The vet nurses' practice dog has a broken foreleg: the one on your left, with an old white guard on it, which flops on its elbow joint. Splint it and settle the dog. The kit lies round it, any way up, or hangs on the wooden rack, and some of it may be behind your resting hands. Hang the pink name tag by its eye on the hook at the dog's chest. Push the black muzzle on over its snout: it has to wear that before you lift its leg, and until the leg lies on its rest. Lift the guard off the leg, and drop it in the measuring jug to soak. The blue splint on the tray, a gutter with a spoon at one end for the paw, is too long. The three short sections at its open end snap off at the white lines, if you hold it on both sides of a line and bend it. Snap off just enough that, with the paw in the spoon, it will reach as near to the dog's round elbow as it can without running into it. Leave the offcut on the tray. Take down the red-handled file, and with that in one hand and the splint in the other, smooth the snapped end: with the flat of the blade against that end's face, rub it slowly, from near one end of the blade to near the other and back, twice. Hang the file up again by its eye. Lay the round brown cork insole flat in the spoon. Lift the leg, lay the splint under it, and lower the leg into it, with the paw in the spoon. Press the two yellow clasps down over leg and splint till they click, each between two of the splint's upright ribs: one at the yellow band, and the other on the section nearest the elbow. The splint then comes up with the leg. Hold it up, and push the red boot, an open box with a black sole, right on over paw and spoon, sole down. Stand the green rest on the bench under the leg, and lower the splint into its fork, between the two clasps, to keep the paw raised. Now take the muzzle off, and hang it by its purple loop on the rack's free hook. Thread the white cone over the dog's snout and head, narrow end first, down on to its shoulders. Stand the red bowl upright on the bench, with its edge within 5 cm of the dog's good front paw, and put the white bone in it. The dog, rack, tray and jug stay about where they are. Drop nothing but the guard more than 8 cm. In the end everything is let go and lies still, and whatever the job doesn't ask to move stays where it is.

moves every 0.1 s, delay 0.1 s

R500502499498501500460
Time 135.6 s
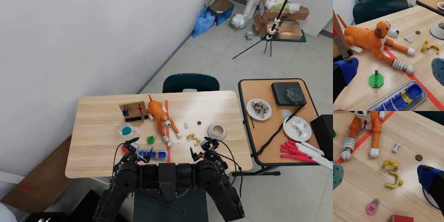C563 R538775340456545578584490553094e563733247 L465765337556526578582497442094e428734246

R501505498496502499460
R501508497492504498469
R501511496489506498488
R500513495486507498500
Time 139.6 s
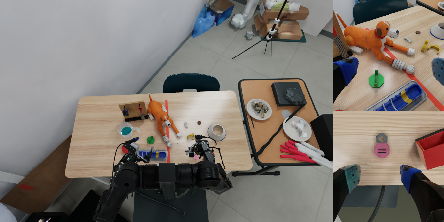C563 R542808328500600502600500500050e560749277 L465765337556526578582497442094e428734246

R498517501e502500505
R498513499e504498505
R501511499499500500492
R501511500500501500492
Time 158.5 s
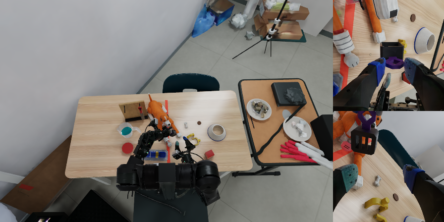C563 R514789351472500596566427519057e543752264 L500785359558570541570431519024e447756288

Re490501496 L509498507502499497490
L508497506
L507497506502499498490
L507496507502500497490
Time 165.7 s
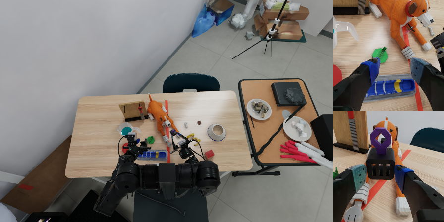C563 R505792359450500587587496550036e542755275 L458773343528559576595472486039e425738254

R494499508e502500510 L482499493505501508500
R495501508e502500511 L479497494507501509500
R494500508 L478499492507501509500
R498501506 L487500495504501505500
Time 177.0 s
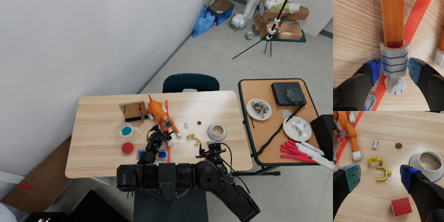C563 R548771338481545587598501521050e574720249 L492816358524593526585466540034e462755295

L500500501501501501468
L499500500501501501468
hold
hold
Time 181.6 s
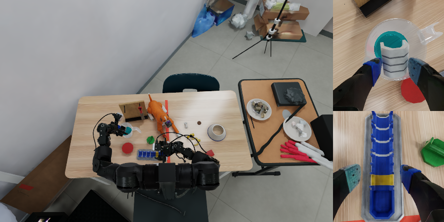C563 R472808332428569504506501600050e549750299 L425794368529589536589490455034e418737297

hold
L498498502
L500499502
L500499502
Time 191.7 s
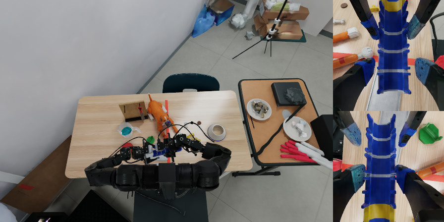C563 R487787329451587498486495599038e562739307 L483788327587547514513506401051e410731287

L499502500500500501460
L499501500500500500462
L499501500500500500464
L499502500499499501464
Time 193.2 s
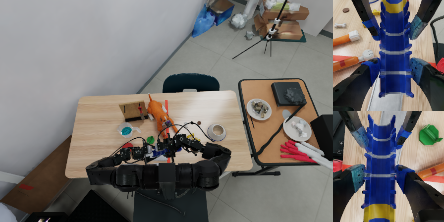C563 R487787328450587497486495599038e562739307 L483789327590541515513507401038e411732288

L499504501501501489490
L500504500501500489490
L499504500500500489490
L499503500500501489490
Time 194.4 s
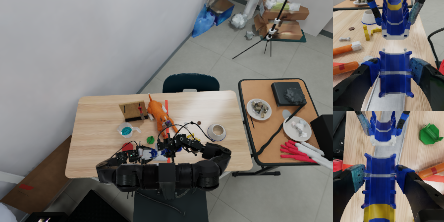C563 R487787328451587497486495599038e562739307 L477793327598514515514507401038e419740291

L497499499e504504498
L498499500e504505498
L498498501499500497490
L499499499499500497490
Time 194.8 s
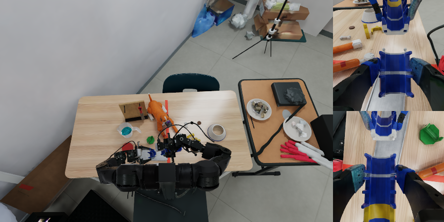C563 R487787328451587497486495599038e562739307 L475793327598514515514508401037e419741290

hold
L503498499
L503497499
L503497499
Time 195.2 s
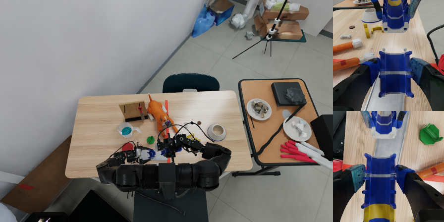C563 R487787328451587497486495599038e562739307 L475793327598513515514507401037e420741291

L501498499
hold
hold
hold
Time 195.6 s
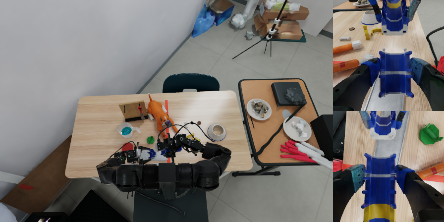C563 R487787328451587497486495599038e563739307 L475793326598512515514507401037e420741291

hold
R500500501502499501490 L499502501500501502490
R501499502503498502490 L497504502499502504490
R502498504505495505490 L492508503499502509490
R502498504508492507490 L488511505499503514490
R504498505510490508490 L484513505499504518490
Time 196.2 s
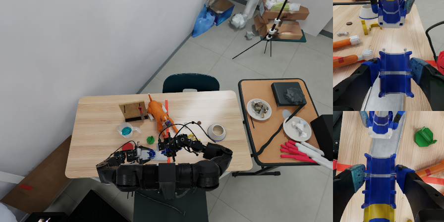C563 R487787330447585500482488598038e564738307 L474795327597520512511506401037e419740291

R504497506511488510490 L484513507499505519490
R505496507511488510490e514487498 L484514506499505519490
R506498507511489510490e513486500 L483515506499505519490
R507499509512489509490 L483515505499506520490
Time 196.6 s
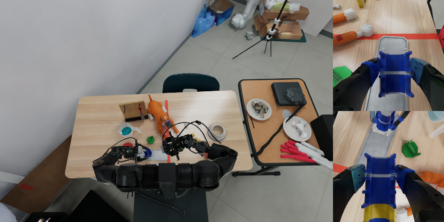C563 R488785332433574503468467589038e569734305 L467802329588547505503505400037e416736293

R506498510512489509490 L482515506499505520490
R506497510512489510490 L484512506499505517490
R506497511513489510490 L486512505499504515490
R507498511513489509490 L490508504499503511490
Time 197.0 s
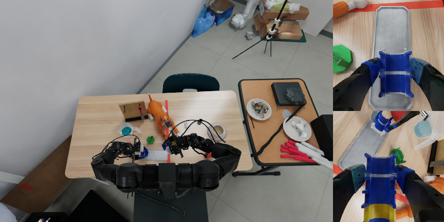C563 R490783335423564503461450577038e572732304 L462807331575566499496502400037e415735295

R506497510512489510490e499504496 L493505502499502507490
R506497510512489510490e497507495 L497502501500501504490
R506497511512490511490
R504497509512489511490
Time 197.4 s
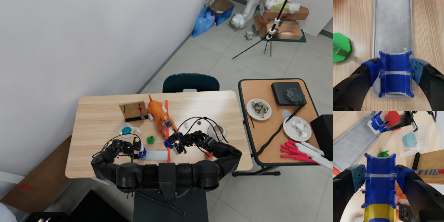C563 R492782339413550499459430558038e572732304 L459809331569572496494501400037e415734296

R505498509512489509490
R505497510513489510490e490509504
R505497510513489510490e487511504
R503498507507494506490
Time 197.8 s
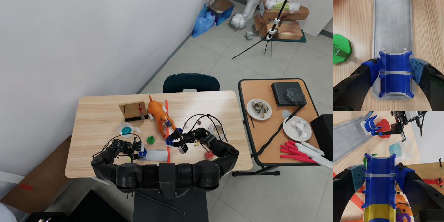C563 R494781341408540493461417540038e569734306 L459809331569572496494501400037e415734296

R503499505505495505490
R503498505508492507490
R503498508509493506490
R503497508508493506490
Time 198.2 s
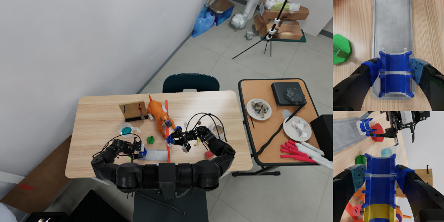C563 R495780343406532487466410527038e565736308 L459809331569572496494501400037e415734296

R503497507509492507490
R503498507507494505490
R502498506505496503490
R501498503503498502490
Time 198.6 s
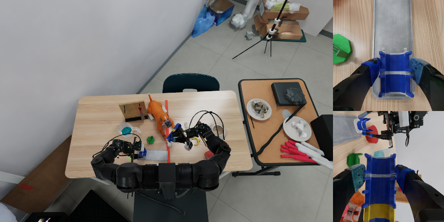C563 R496780345405526481471406516038e561737311 L459809331569572496494501400037e415734296

R500498502
hold
hold
L500503500
L500505501
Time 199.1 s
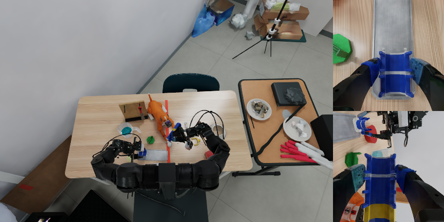C563 R497779345405525481472405515038e560737312 L459809331569572496494501400037e415734296

L500509501
L502511501
L502509500
L502507500500501500490
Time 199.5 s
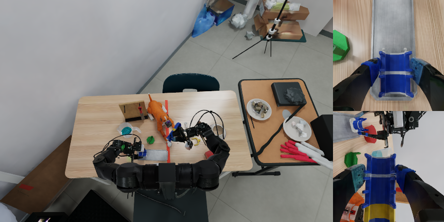C563 R496779346405525481472405514038e560737312 L459812331568573496494500400037e417736297

L502507501
L502508501
L501507501
L501505500
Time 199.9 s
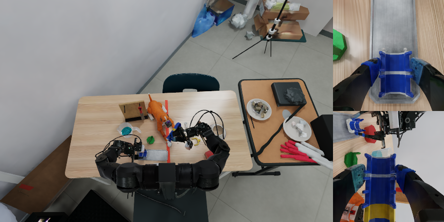C563 R496779346405525481472405514038e560737312 L459815331568573496493500400037e419737298

L502504501
L502504500500501499514
L502503500501501499512
L501502500501500500510
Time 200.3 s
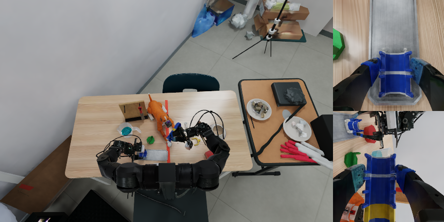C563 R496779346405525481472405514038e560737312 L459817332569573496493501400047e420738299

hold
hold
hold
L498497499
L495494498
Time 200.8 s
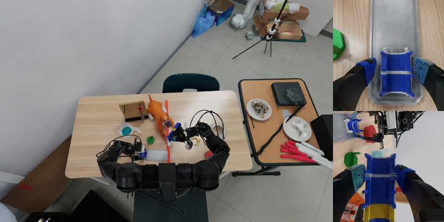C563 R496779346405525481472405514038e560737312 L459816332569573496492501400048e419738298

L491490500500498499500
L489487501501495499500
L491484506502491497500
L493483510503488496500
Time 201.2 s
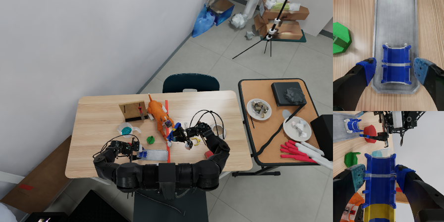C563 R496779346405525481472405514038e560737312 L455811333570571502499503400048e416735296

L497485516504484496500
L499487518504482496500
L502487519505483495500
L501488519505483495500
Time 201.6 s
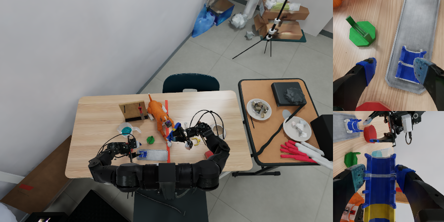C563 R496779346405525481472405514038e560737312 L455806340571566523524508403048e413733291

L501488520505482496500e495494495
L500488519504482496500e495494495
L501488517504483496500
L501487519505482495500
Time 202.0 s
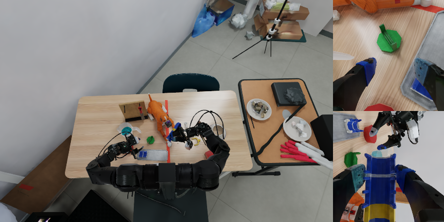C563 R496779346405525481472405514038e560737312 L455801349566559546549512414048e411732288

L501488519505483495500
L501487519505483495500
L501487520504482495500
L503487519504482495500
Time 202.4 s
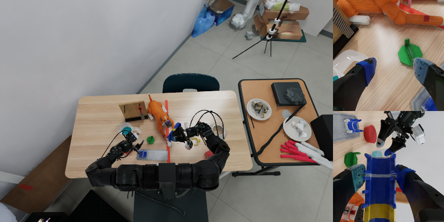C563 R496779346405525481472405514038e560737312 L454797356557553563567514428048e411733286

L504487520505482495500
L504487519505482494500
L503487519505482494500
L502487520505482494500
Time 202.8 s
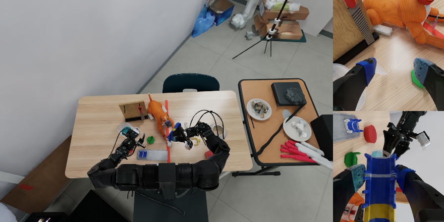C563 R496779346405525481472405514038e560737312 L454791365539544581586514452048e414736285

L503487520505482494500
L502487520505482494500
L502487519504482494500
L501487520504482495500
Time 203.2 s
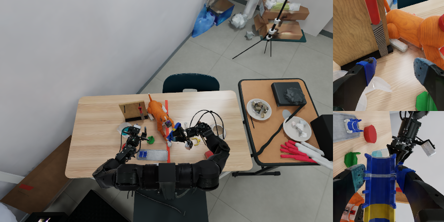C563 R496779346405525481472405514038e560737312 L454787372522537590596510473048e419741285

L502486520505482495500
L502485522506482494500
L501488519505484495500e528518505
L499490517504485496500e528516504
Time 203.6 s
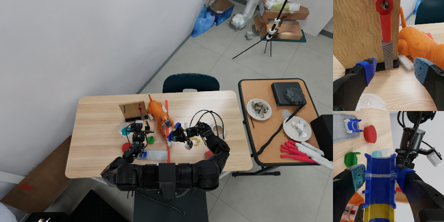C563 R496779346405525481472405514038e560737312 L455782380502529596600504497048e426747288

L497494511502489497500
L499498506501493498500
L498497505501496499500
L500498503
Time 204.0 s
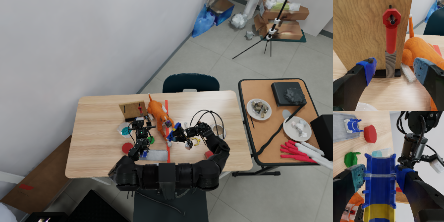C563 R496779346405525481472405514038e560737312 L455780384490527596599500510048e433751289

L498499501e504502498
L498499501e504502497
hold
L501502499
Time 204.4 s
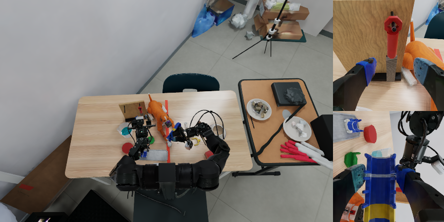C563 R496779346405525481472405514038e560737312 L454778385489526596599500511048e434751289

hold
hold
hold
hold
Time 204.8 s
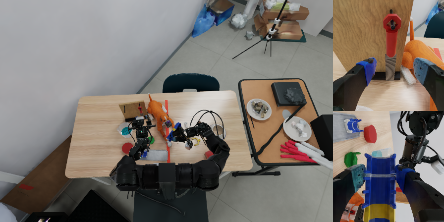C563 R496779346405525481472405514038e560737312 L454779384489526596599500511048e434752289

hold
hold
L499501503
L499502505
L497503511
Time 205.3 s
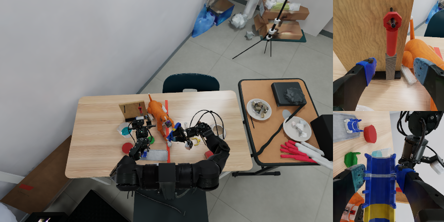C563 R496779346405525481472405514038e560737312 L454780384489527596599500511048e435752289

L496503517
L496500513e511503506
L497501511500499500483e511503504
L498502511500499500483
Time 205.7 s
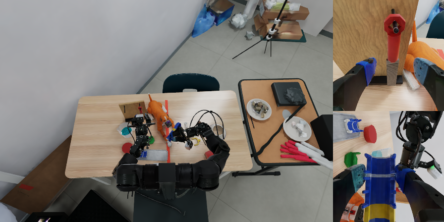C563 R496779346405525481472405514038e560737312 L453781389489527596599501511045e438752292

L497504510499500500489
L497499511
L498499507
L499499506
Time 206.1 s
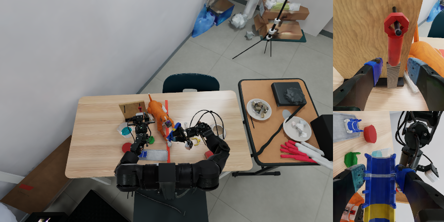C563 R496779346405525481472405514038e560737312 L452783392489529595599501511031e440752295

L499499508
L499498509e508501506
L499498507e508501504
L499499505
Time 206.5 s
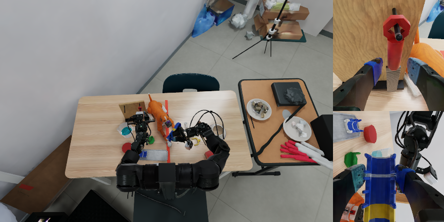C563 R496779346405525481472405514038e560737312 L452783395489528595599500511031e441752296

L499499504501499500469
L500497503501500500469
L500496502501500500482
L500496502501500500485
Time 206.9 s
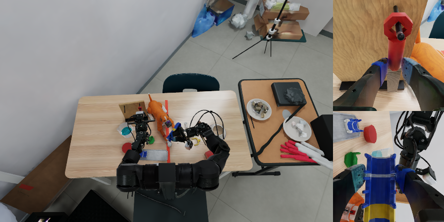C563 R496779346405525481472405514038e560737312 L452784395489529595599500512017e443753297

L499497502501500501485
L499496502502500501485
L500496502
L500497502
L500497502
hold
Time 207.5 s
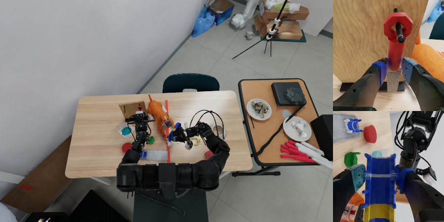C563 R496779346405525481472405514038e560737312 L452784395489528595599501512017e442753297

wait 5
L500499499
L500498497
L500499495
L501499492
L501498489
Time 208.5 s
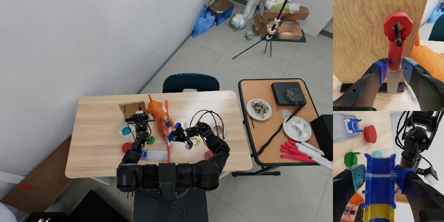C563 R496779346405525481472405514038e560737312 L452783394488527595599501512017e442753295

L501498486
L502497484
L504495480500501500490
L506495476500502499490
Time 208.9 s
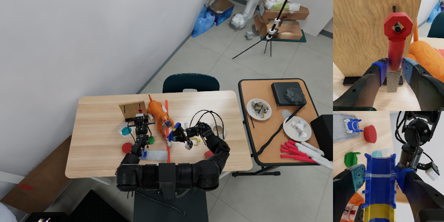C563 R496779346405525481472405514038e560737312 L453782389488528595599500512017e440753291

L513496470499506497490e496503470
L518497467498509496490e495501467
L511497478499505497490
L514494481500508496490
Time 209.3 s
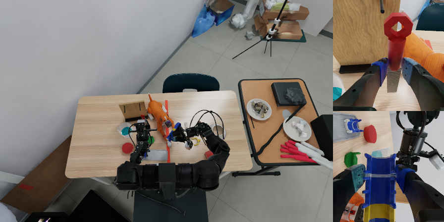C563 R496779346405525481472405514038e560737312 L459781379497529596600497504017e438754281

L518492477500511495490
L518495476499511495490
L520494476499512495490
L524492474499514494490
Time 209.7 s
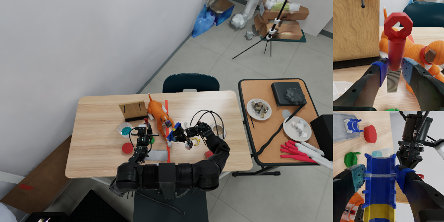C563 R496779346405525481472405514038e560737312 L465778371512529595599491490017e435752275

L523493475499512494490
L523494475499512494490
L524493473499514494490
L522494475499513495490
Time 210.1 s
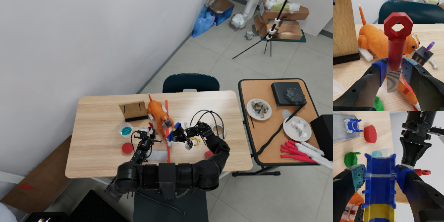C563 R496779346405525481472405514038e560737312 L475775361533527590594483471017e430749269

L522494475499512494490
L523494474499513494490
L522495475498512495490
L512497485499507497490e499497493
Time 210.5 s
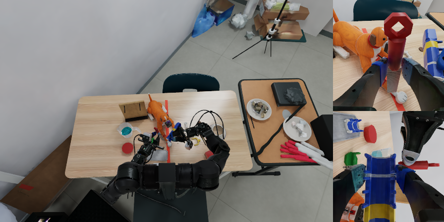C563 R496779346405525481472405514038e560737312 L483772352549525583587477456017e427747266

L510497487499506497490
L509498488499505497490
L510496488499506497490
L509497489499505497490
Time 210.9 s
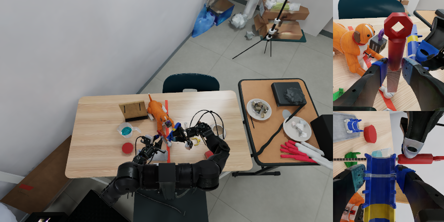C563 R496779346405525481472405514038e560737312 L487771348555523580583474450017e427746265

L508498490499504498490
L506499491499503498490
L506499492499503498490
L506499492499504498490
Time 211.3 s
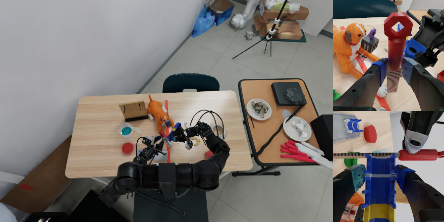C563 R496779346405525481472405514038e560737312 L489770346560522577580472446017e426745265

L507498492499504498490
L505499493499503499490
L503499495
L501500496
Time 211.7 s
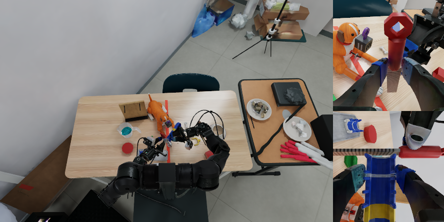C563 R496779346405525481472405514038e560737312 L491770344563521575577471443017e426745264

L501501497
L501501497
L501501497
L501501497
L501501498
hold
